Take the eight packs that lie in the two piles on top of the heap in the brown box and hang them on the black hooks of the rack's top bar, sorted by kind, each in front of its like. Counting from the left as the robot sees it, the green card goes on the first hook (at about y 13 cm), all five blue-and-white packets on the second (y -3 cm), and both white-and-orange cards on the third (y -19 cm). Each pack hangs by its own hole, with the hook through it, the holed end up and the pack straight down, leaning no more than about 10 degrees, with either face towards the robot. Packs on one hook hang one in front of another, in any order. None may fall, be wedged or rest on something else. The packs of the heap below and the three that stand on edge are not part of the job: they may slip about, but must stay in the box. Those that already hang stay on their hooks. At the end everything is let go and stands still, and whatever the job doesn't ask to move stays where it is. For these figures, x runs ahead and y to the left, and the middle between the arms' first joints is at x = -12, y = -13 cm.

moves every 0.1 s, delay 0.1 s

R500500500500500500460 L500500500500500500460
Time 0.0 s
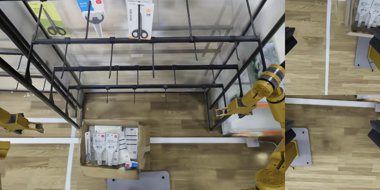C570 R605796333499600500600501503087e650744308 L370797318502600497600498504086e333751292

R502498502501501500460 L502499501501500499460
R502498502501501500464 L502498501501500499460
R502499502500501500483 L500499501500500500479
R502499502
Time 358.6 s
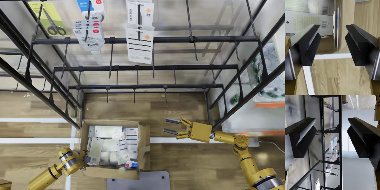C570 R531822331406520527472498404044e632788241 L418884289505600498491499400034e369791241

L498501497
hold
hold
hold
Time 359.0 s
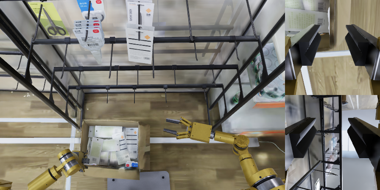C570 R531822331406520527472498404044e632788241 L417884289505600498491498400034e368791240

hold
L500506500
L500512500
L499515500
L500515500
L500509499
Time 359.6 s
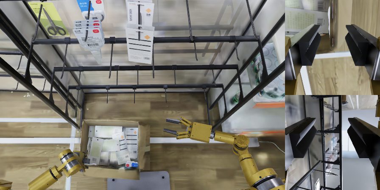C570 R531822331406520527472498404044e632788241 L417889289505600498491498400034e368791240

L500509500
L500513500
L500514500
L500514500
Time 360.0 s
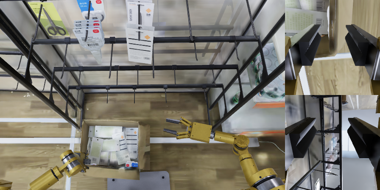C570 R531822331406520527472498404044e632788241 L417894288505600498491498400034e369791240

L500509500
L500509500500500500486
L500512500500500500486
L500508500500500500471
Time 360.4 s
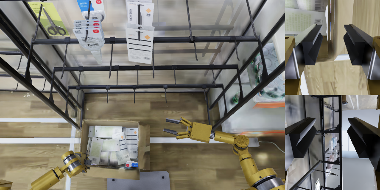C570 R531822331406520527472498404044e632788241 L417899288505600497491498400014e369791240

L500503500500500500480
L500500500500500500492
hold
hold
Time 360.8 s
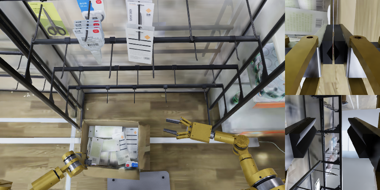C570 R531822331406520527472498404044e632788241 L417899289505600498491499400002e370791240

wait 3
L500494501
L500488501
L500474503
L500462504
L501457506
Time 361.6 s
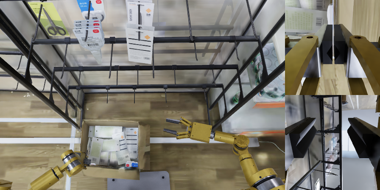C570 R531822331406520527472498404044e632788241 L416889289504600497491498400002e369791241

L501457506
L501457506
L501457506
L502475505
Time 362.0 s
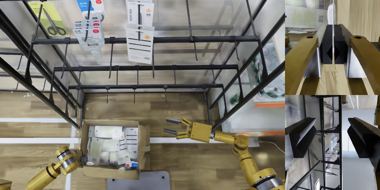C570 R531822331406520527472498404044e632788241 L415872290503600497491497400002e369791242

L503492504
hold
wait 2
L501501503e501500503
L503505509500501500499e503500509
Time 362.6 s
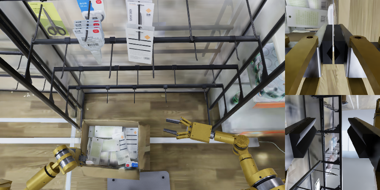C570 R531822331406520527472498404044e632788241 L417870292504600498490498400002e371791246

L505510518499502500499e507499517
L507514527499503500499e510498526
L509516534499502500499e513497532
L509516539498502500499e515494537
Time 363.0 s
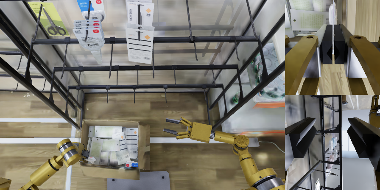C570 R531822331406520527472498404044e632788241 L419876300504600496487496401002e374790253

L510515544e517491542
L509512548499501499499e517488543
L508509548498501499499e518485544
L508505548499499499499e518482543
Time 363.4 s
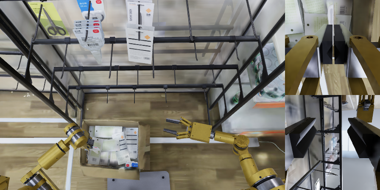C570 R531822331406520527472498404044e632788241 L424882320506600492485493401002e381785271

L507502547500499498499e516481539
L505500542499498498499e514480536
L504497537499497498499e513481531
L503495531500498498499e510483524
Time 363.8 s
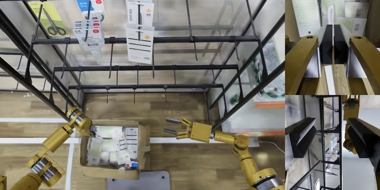C570 R531822331406520527472498404044e632788241 L426883334508599491487492401002e387779283

L502495523e507487517
L501497514e504492510
L501498506e501497503
hold
